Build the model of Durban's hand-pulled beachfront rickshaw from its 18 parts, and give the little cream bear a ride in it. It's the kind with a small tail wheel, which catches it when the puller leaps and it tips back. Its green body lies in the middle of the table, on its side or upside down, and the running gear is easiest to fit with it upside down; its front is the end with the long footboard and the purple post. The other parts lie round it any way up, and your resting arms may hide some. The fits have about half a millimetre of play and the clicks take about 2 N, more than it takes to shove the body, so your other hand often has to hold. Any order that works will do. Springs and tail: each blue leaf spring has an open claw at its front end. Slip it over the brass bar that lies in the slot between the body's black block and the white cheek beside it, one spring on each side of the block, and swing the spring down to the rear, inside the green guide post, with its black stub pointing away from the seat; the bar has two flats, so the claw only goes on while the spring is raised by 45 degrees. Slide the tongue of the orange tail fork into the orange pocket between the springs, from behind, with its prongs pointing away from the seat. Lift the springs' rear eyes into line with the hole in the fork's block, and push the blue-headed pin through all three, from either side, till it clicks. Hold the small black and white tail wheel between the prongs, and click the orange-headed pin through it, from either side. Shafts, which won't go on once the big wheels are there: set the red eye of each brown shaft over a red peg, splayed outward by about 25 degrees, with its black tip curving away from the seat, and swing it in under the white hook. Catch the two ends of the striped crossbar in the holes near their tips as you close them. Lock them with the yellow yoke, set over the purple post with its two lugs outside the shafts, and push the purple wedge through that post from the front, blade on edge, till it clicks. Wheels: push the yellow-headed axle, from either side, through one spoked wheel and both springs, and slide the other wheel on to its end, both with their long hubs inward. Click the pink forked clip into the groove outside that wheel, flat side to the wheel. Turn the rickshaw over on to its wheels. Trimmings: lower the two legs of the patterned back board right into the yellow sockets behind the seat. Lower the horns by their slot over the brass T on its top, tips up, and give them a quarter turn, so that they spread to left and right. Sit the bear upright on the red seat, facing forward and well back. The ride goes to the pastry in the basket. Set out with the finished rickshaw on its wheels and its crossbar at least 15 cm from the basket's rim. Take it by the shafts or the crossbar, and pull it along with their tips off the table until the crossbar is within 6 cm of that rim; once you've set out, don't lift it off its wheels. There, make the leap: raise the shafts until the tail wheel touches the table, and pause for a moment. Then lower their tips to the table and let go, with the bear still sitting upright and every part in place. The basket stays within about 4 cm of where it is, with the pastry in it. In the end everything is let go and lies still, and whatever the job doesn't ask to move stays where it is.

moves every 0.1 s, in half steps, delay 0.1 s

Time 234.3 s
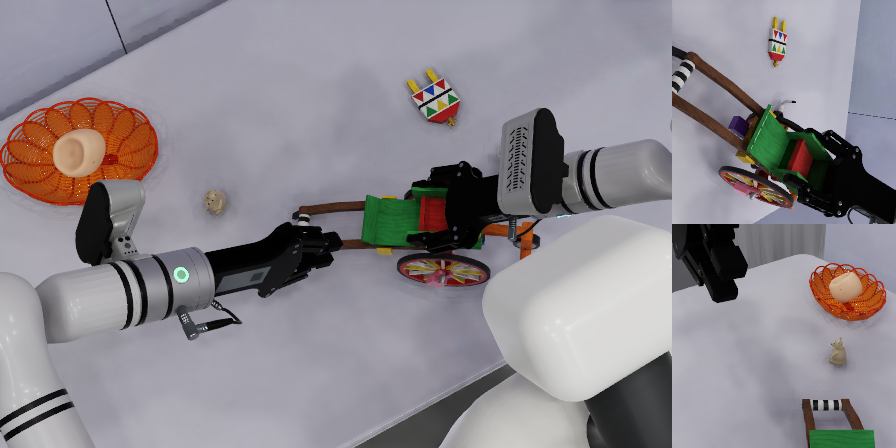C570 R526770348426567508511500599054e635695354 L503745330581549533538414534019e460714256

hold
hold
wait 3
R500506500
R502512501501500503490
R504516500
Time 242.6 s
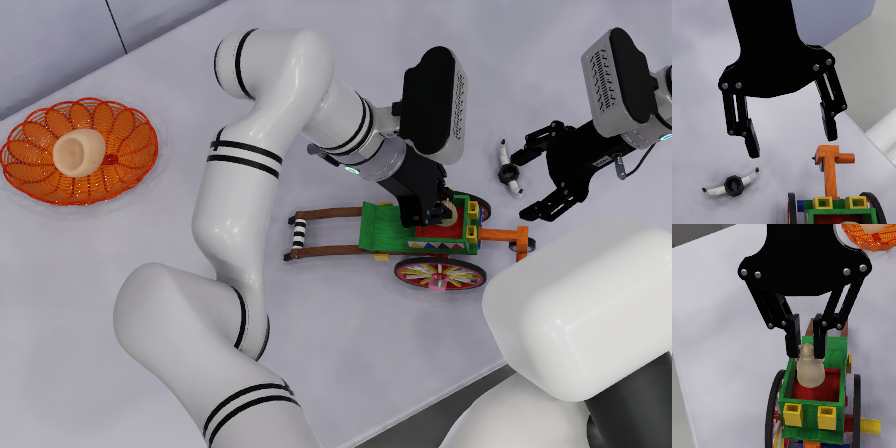C570 R554767354440579485494514599062e632656362 L533761346550587496488502401014e479696299

L506516501
L503514499
L503514499
L504516500
L503512502
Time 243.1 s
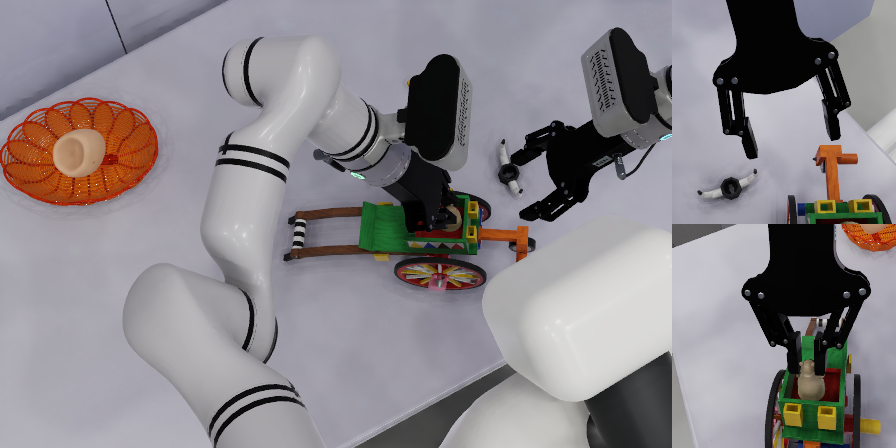C570 R554767354440579485494514599062e632656362 L534764346550586495488501401014e480697299

L502510501
L502510501
L502512501e494496499
L502510501e493494500
L501502503
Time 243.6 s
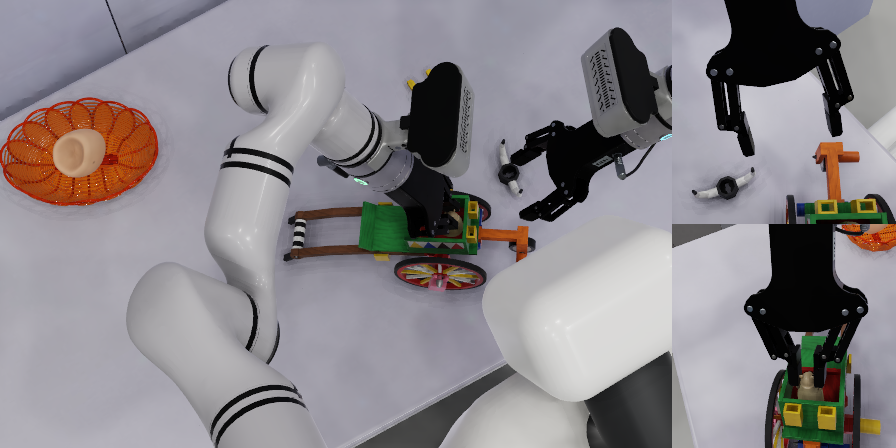C570 R554767354440579485494514599062e632656362 L535767345550586495488501401014e481698299

hold
hold
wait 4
R518480517 L499500502501500498514
R537460533 L499500502500500500510
R558438559 L495490501500500500508
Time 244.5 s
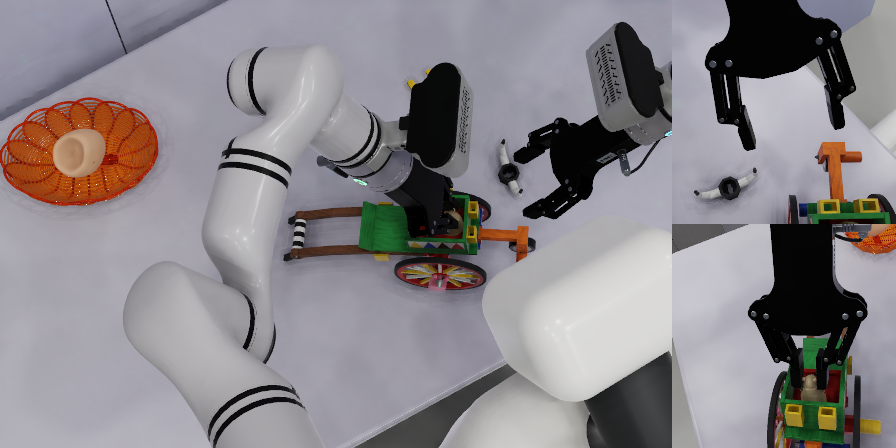C570 R556764355440578484494515599062e633654361 L535767346550586495488502401019e480697299

R570424571 L490482501
R569440593500516488500 L483468502
R563460606496530479500e504464481 L477460503
R551488615495542472500e489482498 L472452505
R545512621494554466500 L468448503
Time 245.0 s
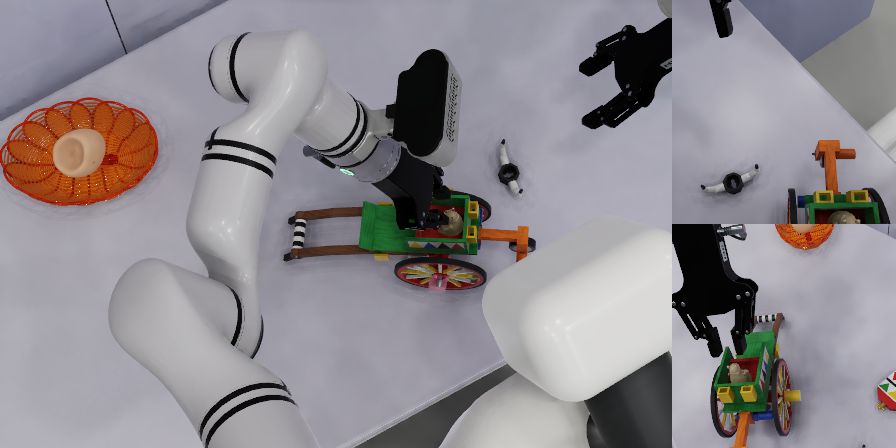C570 R572752376446584491513519597062e635642355 L531761346550586495488502401023e478694299

R515538613498562464500 L473452503
R492554606502566464500 L477462503
R457574582505568468500 L489480503
R434590575511574469500e389568563 L497492501
R401600544511560477500e374588561 L501498498
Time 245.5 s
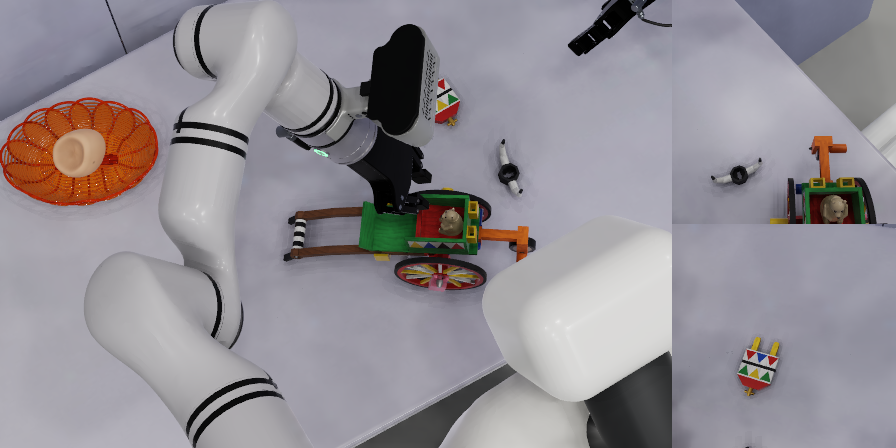C570 R575762399472595510567512573062e623647362 L526753347550586496488502401023e475689300

R371604527514550480500e356602553
R348604495513532489500e355610539
R341600468510512494500e366612520
R370584450504496498500e400598502
R411564453500494500500
